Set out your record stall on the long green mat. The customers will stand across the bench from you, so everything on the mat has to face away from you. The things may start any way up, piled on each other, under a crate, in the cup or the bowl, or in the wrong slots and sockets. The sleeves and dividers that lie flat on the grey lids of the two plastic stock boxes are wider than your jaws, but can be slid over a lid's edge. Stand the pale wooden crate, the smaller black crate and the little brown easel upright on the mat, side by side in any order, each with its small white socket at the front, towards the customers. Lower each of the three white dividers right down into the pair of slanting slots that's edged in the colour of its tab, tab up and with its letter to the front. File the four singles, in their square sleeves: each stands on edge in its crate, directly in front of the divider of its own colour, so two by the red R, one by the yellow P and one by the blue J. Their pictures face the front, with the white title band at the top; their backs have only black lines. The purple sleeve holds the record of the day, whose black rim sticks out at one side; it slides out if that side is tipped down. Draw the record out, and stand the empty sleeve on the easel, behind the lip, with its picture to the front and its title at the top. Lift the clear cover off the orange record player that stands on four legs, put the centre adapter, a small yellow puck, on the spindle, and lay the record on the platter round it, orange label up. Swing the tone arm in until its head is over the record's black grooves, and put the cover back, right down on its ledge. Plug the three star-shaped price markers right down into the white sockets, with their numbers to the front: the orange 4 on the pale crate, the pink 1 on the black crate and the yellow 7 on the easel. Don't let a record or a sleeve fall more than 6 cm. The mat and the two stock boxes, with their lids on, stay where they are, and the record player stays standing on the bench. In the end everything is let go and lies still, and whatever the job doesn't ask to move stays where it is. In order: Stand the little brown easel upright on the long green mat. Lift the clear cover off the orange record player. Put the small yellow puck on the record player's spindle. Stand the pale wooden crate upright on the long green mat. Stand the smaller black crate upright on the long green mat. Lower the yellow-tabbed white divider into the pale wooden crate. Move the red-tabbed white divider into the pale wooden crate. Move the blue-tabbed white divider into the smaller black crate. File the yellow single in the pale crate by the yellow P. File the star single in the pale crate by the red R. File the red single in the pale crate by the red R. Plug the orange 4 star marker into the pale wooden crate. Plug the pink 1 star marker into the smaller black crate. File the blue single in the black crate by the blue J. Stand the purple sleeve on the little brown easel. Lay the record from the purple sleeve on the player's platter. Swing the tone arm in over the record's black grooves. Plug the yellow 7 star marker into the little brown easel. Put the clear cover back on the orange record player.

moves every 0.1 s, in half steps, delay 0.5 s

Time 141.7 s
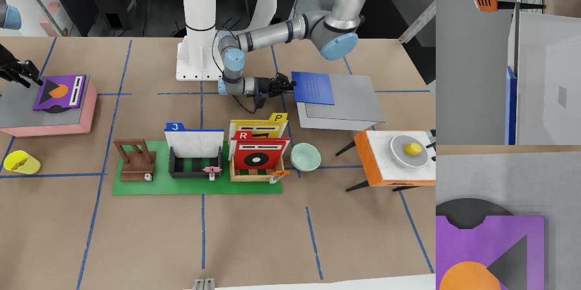C565 R325664385512599501401512489048 L590671403600500504500600500027

R512510499 L496500498500500500486
R520506499 L494500498500500500495
R538502502 L494500498500500500495
R554500503 L494500500500500500495
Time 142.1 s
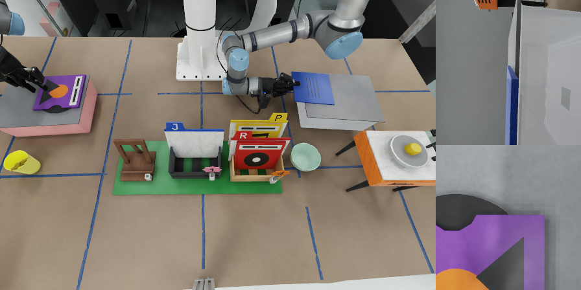C565 R325670385512599501401512489048 L592671403600500504500600500014

R566500505
R574498506
R574500506
R572498505
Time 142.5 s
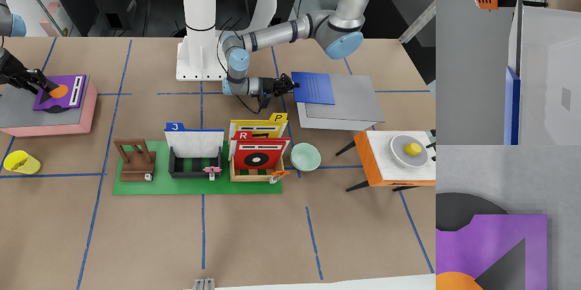C565 R326672385512599501401512489048 L592671403600500504500600500006

R554500505
R538498502
R524500501
R514500501
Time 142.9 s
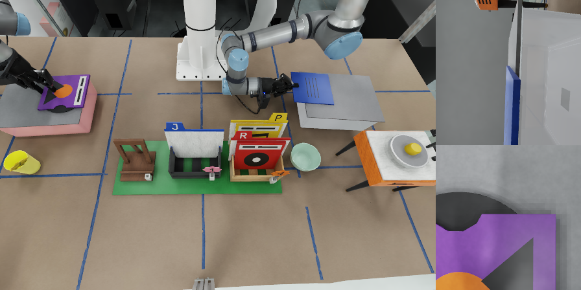C565 R333672386512599501401512489048 L592671403600500504500600500006

R510500498
R506498498
R506498498
hold
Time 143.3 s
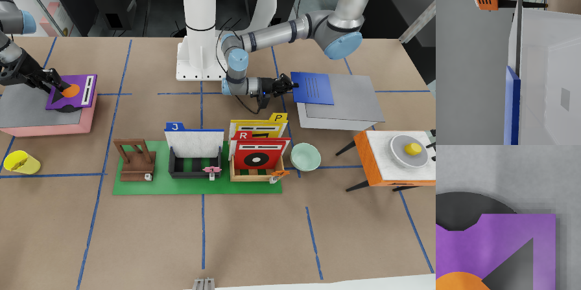C565 R339672386512599501401512489048 L592671403600500504500600500006

hold
hold
hold
hold
